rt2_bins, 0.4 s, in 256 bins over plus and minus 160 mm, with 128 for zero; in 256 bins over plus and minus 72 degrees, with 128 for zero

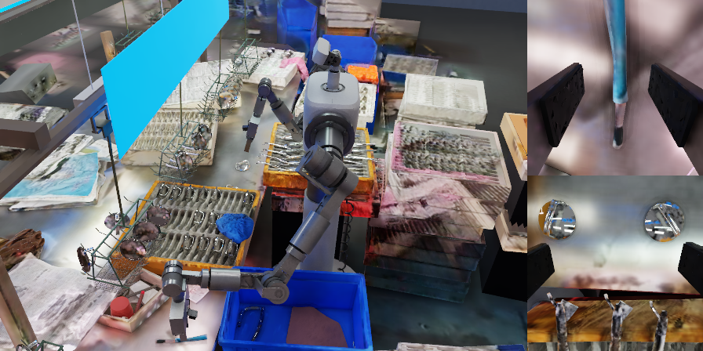R 392 -421 299, 25 1 -97, -1 -100 -2, 94. L 454 624 140, -1 -1 -100, -18 98 0, 47. Camera 36 1616 1520, 11 -82 -56, -99 -14 0

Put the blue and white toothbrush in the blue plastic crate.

0 128 128 128 128 128 128 0 127 130 126 128 129 128 128
